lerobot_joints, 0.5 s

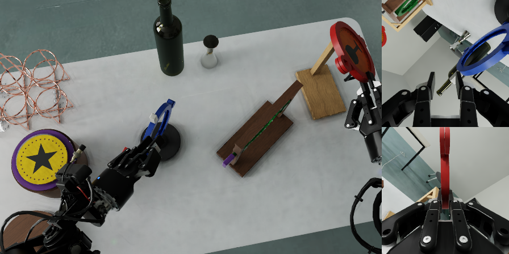R joints -1 -46 75 114 13 -23 17, 460 -356 323, 100 -3 -9, 5 -65 76, 13. L joints -48 44 -12 -108 62 15 9, 420 84 226, 70 -63 -34, 27 67 -69, 35. Camera 202 34 1011, 29 -4 -96, -14 -99 0
{"right_j1.pos": -1.5, "right_j2.pos": -46.0, "right_j3.pos": 74.6, "right_j4.pos": 114.5, "right_j5.pos": 13.0, "right_j6.pos": -23.3, "right_j7.pos": 17.3, "right_grip.pos": 15, "left_j1.pos": -47.5, "left_j2.pos": 44.3, "left_j3.pos": -12.0, "left_j4.pos": -108.3, "left_j5.pos": 62.4, "left_j6.pos": 14.8, "left_j7.pos": 9.0, "left_grip.pos": 41}

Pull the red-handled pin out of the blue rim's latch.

{"right_j1.pos": -1.9, "right_j2.pos": -46.1, "right_j3.pos": 81.8, "right_j4.pos": 106.8, "right_j5.pos": 25.1, "right_j6.pos": -24.0, "right_j7.pos": 12.0, "right_grip.pos": 0, "left_j1.pos": -48.3, "left_j2.pos": 51.4, "left_j3.pos": -7.9, "left_j4.pos": -109.9, "left_j5.pos": 73.6, "left_j6.pos": 14.3, "left_j7.pos": 10.6, "left_grip.pos": 41}
